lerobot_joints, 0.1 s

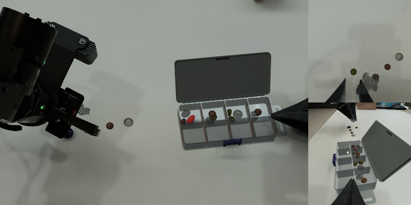R joints -8 126 67 -40 -77 -102, 354 -184 29, 9 97 -23, 100 -9 0, 0. L joints -27 101 60 -21 1 4, 365 118 39, 39 -24 -89, -51 -86 1, 18. Camera 5 0 695, 49 -1 -87, -1 -100 0
{"right_j1.pos": -8.1, "right_j2.pos": 125.8, "right_j3.pos": 66.6, "right_j4.pos": -40.0, "right_j5.pos": -76.8, "right_j6.pos": -101.8, "right_grip.pos": 0, "left_j1.pos": -26.9, "left_j2.pos": 101.1, "left_j3.pos": 60.4, "left_j4.pos": -20.9, "left_j5.pos": 0.8, "left_j6.pos": 3.6, "left_grip.pos": 20}

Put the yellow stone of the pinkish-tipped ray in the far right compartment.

{"right_j1.pos": -8.2, "right_j2.pos": 126.5, "right_j3.pos": 67.0, "right_j4.pos": -41.1, "right_j5.pos": -73.4, "right_j6.pos": -102.7, "right_grip.pos": 0, "left_j1.pos": -26.8, "left_j2.pos": 104.4, "left_j3.pos": 60.2, "left_j4.pos": -17.4, "left_j5.pos": 0.7, "left_j6.pos": 3.5, "left_grip.pos": 19}
